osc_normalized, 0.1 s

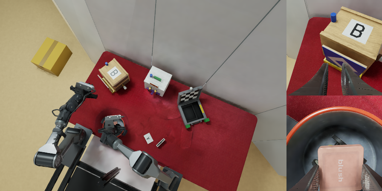R 135 136 78, 30 17 -94, 51 -86 1, 46. L 289 346 235, 82 8 -57, 9 -100 -1, 15. Camera 99 -110 1290, 24 13 -96, 42 -91 -1

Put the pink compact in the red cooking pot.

[-0.001, -0.003, -0.011, 0.000, 0.000, 0.000, 0.30, 0.000, 0.000, 0.000, 0.000, 0.000, 0.000, 0.72]
